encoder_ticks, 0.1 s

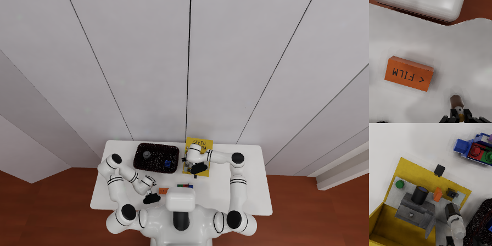R joints 85 90 36 77 74 -71 55, 394 -23 183, 25 9 -96, -37 93 -1, 34. L joints -66 -76 7 -117 -36 57 -135, 254 220 54, 24 8 -97, -27 96 1, 13. Camera -96 -8 1435, 52 1 -85, 4 -100 1
3014,3076,2460,2928,2894,1240,2673,34,1294,1180,2126,721,1635,2701,507,13

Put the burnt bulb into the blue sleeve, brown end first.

2998,3062,2463,2952,2900,1248,2641,46,1287,1190,2122,709,1626,2704,508,0
